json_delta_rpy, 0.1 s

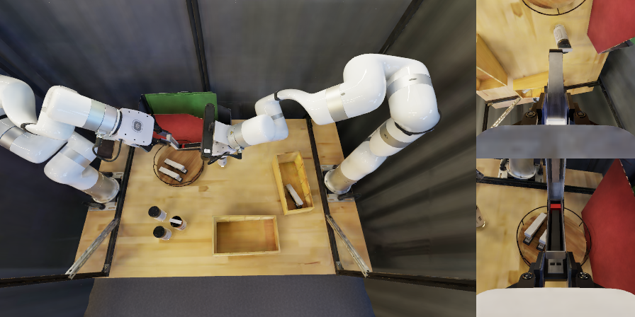R 64 54 279, 18 69 -70, 98 -7 18, 23. L 55 169 369, 10 -64 -76, 98 -6 18, 21. Camera -328 -60 1002, 43 -1 -90, -4 -100 0

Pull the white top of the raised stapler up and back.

{"right": {"grip": 0.00}, "left": {"position": {"x": 1.6, "y": 6.6, "z": -2.5}, "rotation": {"roll": -2.1, "pitch": -0.3, "yaw": -0.4}, "grip": 0.22}}
